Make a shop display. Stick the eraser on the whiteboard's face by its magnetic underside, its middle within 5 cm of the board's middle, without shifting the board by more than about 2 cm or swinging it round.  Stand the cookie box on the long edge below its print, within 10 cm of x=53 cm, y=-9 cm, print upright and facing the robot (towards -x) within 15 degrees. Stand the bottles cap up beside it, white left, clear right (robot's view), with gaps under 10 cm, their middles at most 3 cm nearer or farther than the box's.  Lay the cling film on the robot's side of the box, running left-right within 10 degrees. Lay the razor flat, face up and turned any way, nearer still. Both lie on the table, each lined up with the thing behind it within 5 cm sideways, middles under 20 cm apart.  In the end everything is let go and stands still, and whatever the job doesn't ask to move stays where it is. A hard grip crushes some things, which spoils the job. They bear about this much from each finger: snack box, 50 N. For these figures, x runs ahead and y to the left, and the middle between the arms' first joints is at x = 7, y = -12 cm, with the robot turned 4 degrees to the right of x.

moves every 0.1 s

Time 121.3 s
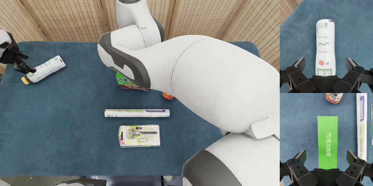C567 R495670351501600499485500401084e539564249 L373690366530593521558500418085e407570267

hold
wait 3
R501504499
R501508498
R501522498
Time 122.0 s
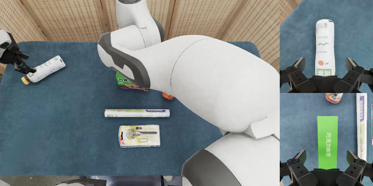C567 R495671350502600499485499401084e539564250 L373690366530593521558500418085e407570266

R501534498501499500500
R501543499
R501547499
R501539500
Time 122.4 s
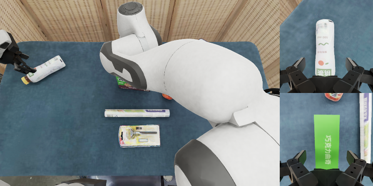C567 R496682350502600498485498401084e537567253 L373690366530593521558500418085e407570266

R501529500
R501517501503499502500
R501509501503499502500
R501504500503499502500
